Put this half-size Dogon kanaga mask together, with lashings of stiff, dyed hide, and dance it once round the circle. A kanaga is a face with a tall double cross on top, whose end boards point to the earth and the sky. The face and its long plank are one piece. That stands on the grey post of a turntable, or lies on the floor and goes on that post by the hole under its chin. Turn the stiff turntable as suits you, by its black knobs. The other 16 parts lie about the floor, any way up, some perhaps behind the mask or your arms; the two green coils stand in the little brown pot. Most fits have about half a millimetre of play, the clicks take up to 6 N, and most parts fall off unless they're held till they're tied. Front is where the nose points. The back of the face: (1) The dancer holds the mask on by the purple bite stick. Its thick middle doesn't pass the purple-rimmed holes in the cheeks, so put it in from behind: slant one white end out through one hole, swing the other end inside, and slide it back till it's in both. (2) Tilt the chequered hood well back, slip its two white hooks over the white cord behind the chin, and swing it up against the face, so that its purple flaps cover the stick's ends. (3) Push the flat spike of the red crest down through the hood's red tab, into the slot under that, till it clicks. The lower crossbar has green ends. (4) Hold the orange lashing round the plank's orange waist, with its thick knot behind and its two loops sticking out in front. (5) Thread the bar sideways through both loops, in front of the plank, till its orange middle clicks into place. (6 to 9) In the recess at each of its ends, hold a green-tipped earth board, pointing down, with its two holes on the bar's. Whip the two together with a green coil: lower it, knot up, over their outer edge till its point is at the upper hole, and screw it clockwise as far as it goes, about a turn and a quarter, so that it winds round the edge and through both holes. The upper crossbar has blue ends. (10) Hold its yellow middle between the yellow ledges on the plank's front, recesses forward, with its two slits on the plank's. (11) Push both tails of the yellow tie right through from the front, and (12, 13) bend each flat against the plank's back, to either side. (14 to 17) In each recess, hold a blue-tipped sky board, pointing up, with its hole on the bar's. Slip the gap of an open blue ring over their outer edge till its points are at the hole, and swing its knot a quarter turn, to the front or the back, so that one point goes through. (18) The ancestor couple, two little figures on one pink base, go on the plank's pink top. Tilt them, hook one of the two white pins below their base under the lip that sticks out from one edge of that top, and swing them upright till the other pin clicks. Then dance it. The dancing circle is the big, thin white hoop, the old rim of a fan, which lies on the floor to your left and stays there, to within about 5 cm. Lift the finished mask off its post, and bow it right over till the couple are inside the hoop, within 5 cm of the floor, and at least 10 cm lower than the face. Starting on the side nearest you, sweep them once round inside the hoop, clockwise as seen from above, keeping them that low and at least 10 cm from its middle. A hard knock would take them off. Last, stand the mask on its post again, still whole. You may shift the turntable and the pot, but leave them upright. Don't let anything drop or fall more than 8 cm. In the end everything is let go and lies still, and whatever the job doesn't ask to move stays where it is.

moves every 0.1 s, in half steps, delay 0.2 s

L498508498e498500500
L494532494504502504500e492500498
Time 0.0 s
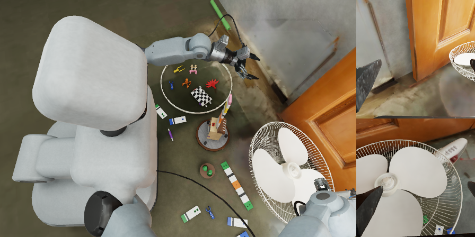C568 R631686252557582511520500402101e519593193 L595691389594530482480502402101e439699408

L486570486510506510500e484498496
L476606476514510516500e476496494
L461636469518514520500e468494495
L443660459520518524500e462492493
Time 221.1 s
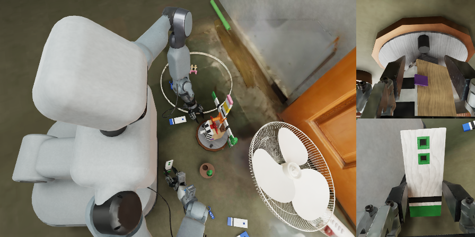C568 R487790295451544575586535536041e497690183 L537804369543582462567500574039e497656425

L510512496
L508514498
L510510498
L508510500
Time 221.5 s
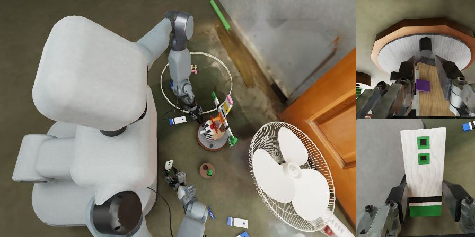C568 R487790295451544575586535536041e497690183 L537806368543582462566500575024e499658423

L510510498
L510512498
L510512498
L510512498
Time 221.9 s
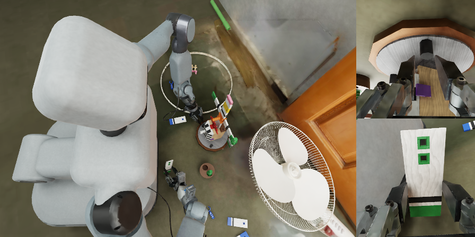C568 R487790295451544575586535536041e497690183 L538809367543582462566500575024e500660422

L510512496
L512512496
L510512498
L510510498
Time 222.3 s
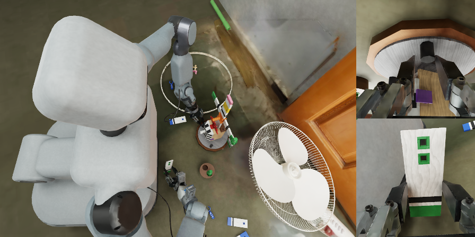C568 R487790295451544575586535536041e497690183 L540811366543582462566500575024e502662420

L508510498
L510512496
L510512496
L510510496
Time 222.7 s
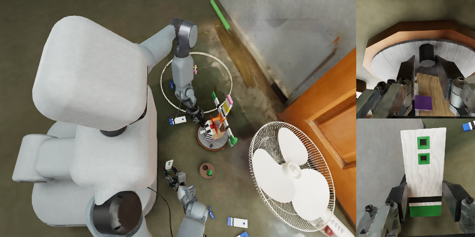C568 R487790295451544575586535536041e497690183 L541813365543582462566500575024e503664418

L506506498
L504502500
hold
hold
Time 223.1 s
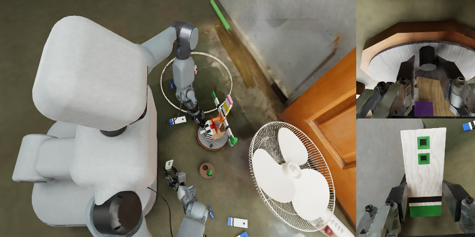C568 R487790295451544575586535536041e497690183 L542815364543582462566500575024e504666417

hold
L494500490500484500500
L484500478500470500500
L471500459498468502500
L471500453496470502500
L467500441494472502500
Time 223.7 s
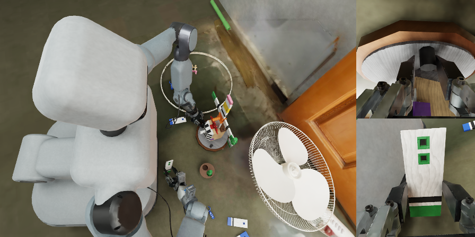C568 R487790295451544575586535536041e497690183 L542815364550582471554497584024e503668417

L467500433494472504500
L473500428494472504500
L479498426492472502500
L489496426492472502500e490548476
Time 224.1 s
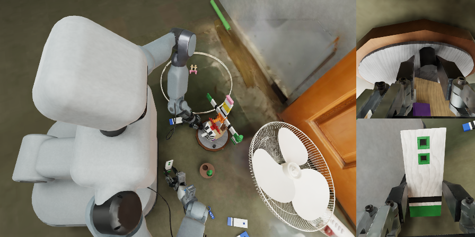C568 R487790295451544575586535536041e497690183 L539815360556582486530496595025e502674414

L497496426494472500500e488550474
L505494430494472500500
L509494428492472500500
L517494434494472498500
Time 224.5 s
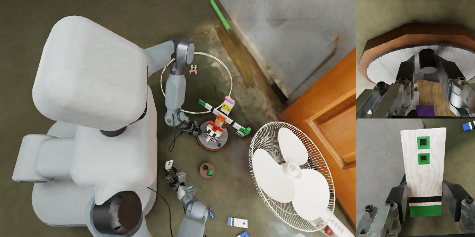C568 R487790295451544575586535536041e497690183 L537816352557582499507496600025e501684409

L521494440494472498500e489548462
L519494456494484498500e480534482
L519494466496486496500
L521496470498484496500
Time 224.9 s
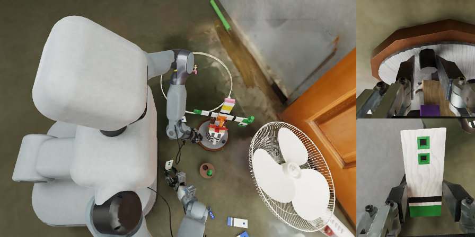C568 R487790295451544575586535536041e497690183 L539816343556582510486498599025e501692402

L523496464496484498500
L519494470496490498500e482524486
L518494476496492498500e474526490
L518496480498488498500
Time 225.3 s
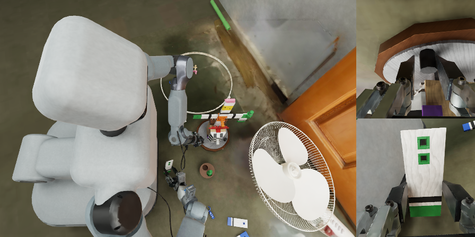C568 R487790295451544575586535536041e497690183 L541816339555582516474498597025e500697398

L518496480498490498500
L520494478496492496500
L520494482498490496500e482522486
L518496484498494498500e482518490
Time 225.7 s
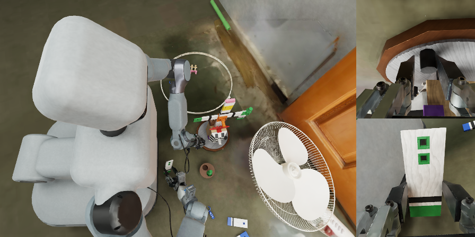C568 R487790295451544575586535536041e497690183 L543816337553582520467498594025e497700395

L514496486
L512494488
L512494490
L512494490
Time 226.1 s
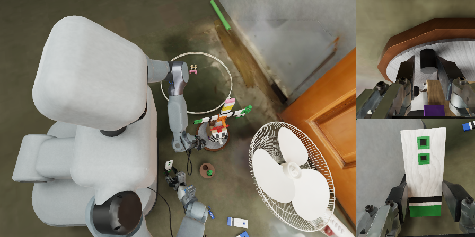C568 R487790295451544575586535536041e497690183 L544816336552582523463498593025e495703394

L510494490
L510494490
L512494490
L512494490
L510494490
L506494494
L500494498
L484472494
L466452489e472498523
L456440479e468500523
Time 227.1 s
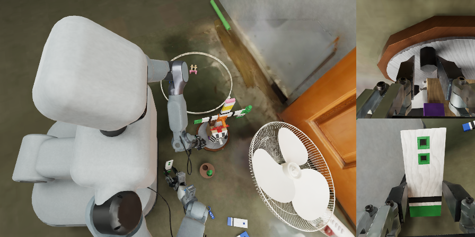C568 R487790295451544575586535536041e497690183 L544814337553582522463499593025e494702395

L452438479
L474460482
L492486490
hold
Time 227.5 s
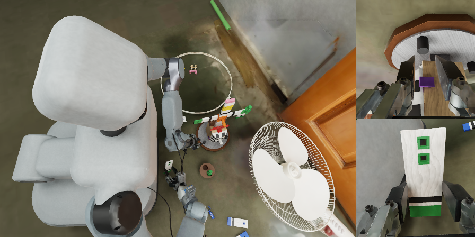C568 R487790295451544575586535536041e497690183 L536804334553582522463499593024e490702398

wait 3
L500500498e500500500
L498504494496500502500e500500500
L494508488492500504500e500498502
L492510482490498506500e502498502
L490512474486496508500e502498500
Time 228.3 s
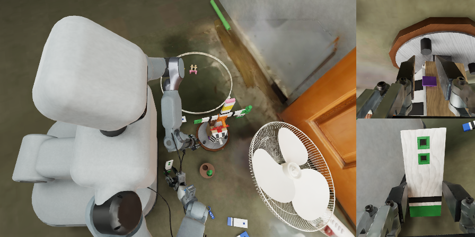C568 R487790295451544575586535536041e497690183 L535803332552583520464501593024e490701399

L491512466482496510500e502498502
L489512460480494512500e504496502
L489510456476492512500e504496504
L491506450474492512500e504494504
